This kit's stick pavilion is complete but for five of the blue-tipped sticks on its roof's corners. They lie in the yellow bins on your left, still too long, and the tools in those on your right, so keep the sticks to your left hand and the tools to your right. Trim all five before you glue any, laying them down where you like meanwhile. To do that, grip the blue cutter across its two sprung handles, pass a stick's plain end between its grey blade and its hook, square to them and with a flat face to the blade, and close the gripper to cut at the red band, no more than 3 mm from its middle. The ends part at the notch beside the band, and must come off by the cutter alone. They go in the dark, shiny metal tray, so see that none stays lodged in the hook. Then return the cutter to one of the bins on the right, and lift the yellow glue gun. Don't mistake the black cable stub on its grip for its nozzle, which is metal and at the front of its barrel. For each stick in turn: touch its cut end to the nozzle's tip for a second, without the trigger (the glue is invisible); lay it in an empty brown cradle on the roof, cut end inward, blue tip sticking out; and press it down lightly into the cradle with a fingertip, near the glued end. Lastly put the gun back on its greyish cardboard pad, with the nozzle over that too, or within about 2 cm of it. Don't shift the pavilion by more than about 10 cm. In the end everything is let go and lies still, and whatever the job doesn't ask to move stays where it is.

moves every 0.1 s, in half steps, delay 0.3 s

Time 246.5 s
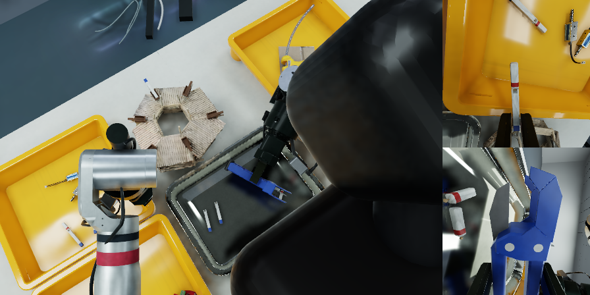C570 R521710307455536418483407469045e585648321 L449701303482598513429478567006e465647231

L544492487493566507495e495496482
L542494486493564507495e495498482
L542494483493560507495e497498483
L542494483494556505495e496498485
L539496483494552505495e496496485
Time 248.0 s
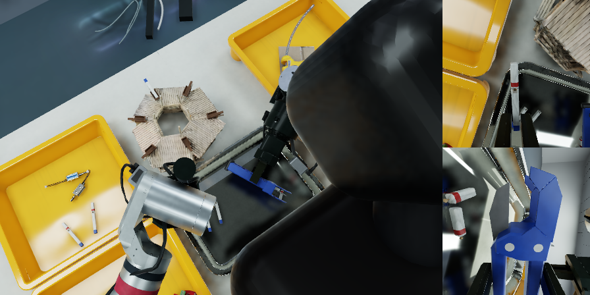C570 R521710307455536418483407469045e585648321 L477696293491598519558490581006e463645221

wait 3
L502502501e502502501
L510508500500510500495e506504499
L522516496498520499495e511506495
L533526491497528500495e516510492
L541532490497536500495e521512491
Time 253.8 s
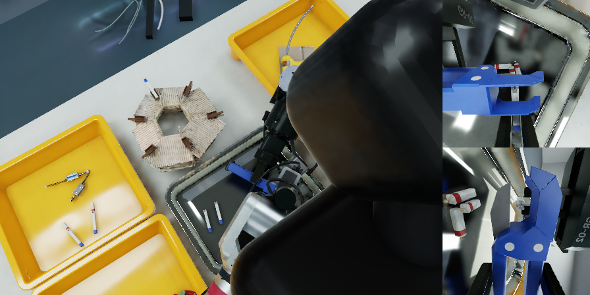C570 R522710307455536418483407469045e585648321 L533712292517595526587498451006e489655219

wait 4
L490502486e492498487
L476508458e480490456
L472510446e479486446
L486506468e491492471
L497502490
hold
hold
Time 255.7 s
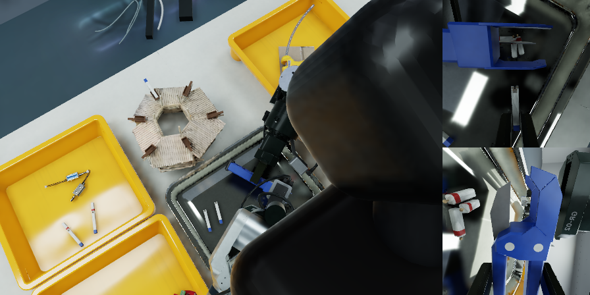C570 R521709307455536418483407469045e585648321 L528713284516596524590496456006e485654213

L458510476479456505495e481498516
L457508477481454506495e481496516
L459506478481456506495e481496516
L461502482484460506495e482496515
L466500486487466508495e486496512
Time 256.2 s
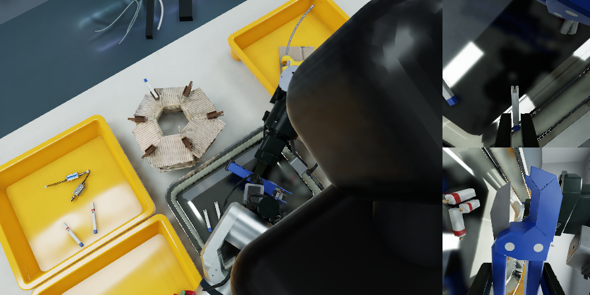C570 R521709307455536418483407469045e585648321 L519716279507599512600493494006e481653216

L475500487490474507495e489498509
L486500492495486504495e494498505
L493502495e496498502
hold
hold
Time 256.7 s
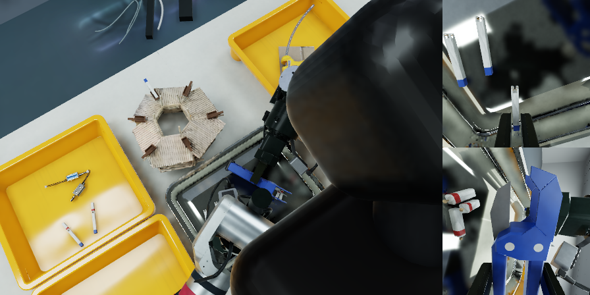C570 R522709307455536418483407469045e585648321 L511716275500600501597500525006e478652219

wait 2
L500508500
L500514500
L500516500
L500510500
L501508498
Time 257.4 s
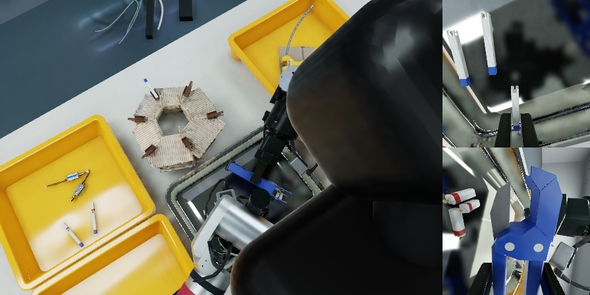C570 R522709307455536418483407469045e585648321 L511717274500600501597500526006e477652219

L503510500
L501508498e490496507
L503504500e487496508
L499502502500500500515
L500500500500500500515
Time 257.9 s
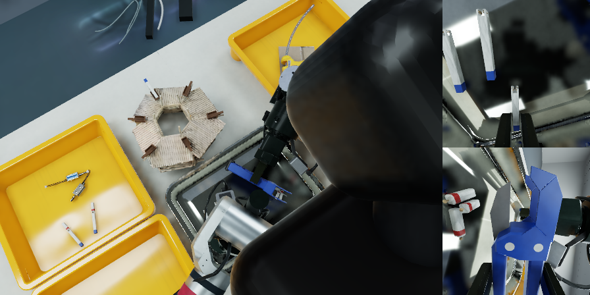C570 R522709307455536418483407469045e585648321 L511720274500600501596500526006e477652219

L498500499500500500511
hold
hold
hold
hold
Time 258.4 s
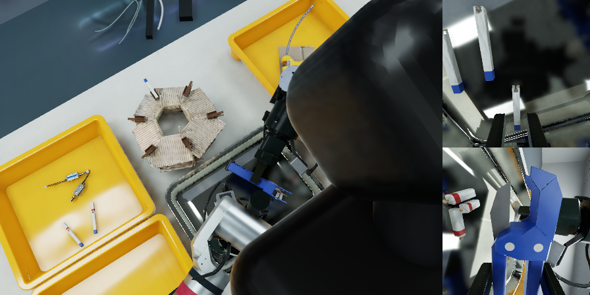C570 R522709307455536418483407469045e585648321 L511720274500600501597500526019e476652220

L502488501
L500476500
L499470502
L499478502
L499490502
Le490496507
Le490496507
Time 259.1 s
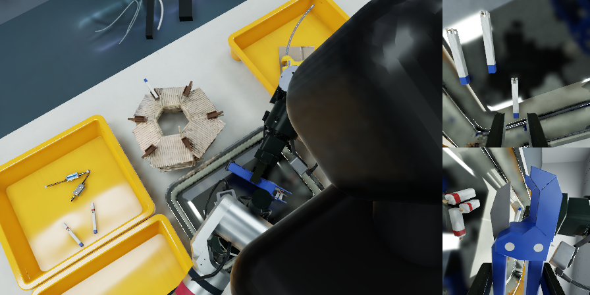C570 R522709307455536418483407469045e585648321 L511716274500600501597500526020e475652220

hold
hold
hold
L489500502499502502500e492498504
L461496507496502502500e475490512
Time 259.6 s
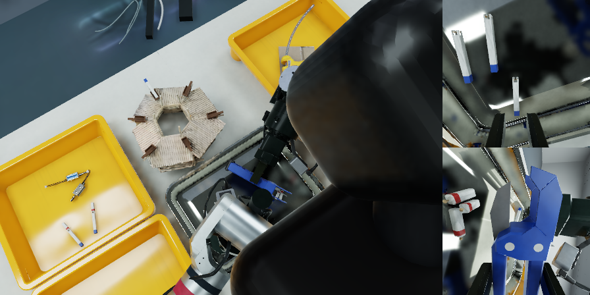C570 R522709307455536418483407469045e585648321 L511715274500600501597500526020e473651221

L422488513492504504500e449476520
L391474523490504507500e430464529
L375458532491504509500e423452533
L373442538494504505500e421442532
L382430539e426438529
L399428539e439440523
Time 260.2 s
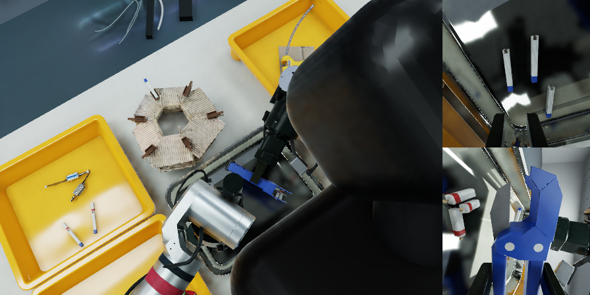C570 R522709307455536418483407469045e585648321 L495711277498600494597503522020e463645225

L425436530500500503500e455450519
L455458519e474468513
L480482508e491488506
L493496503
hold
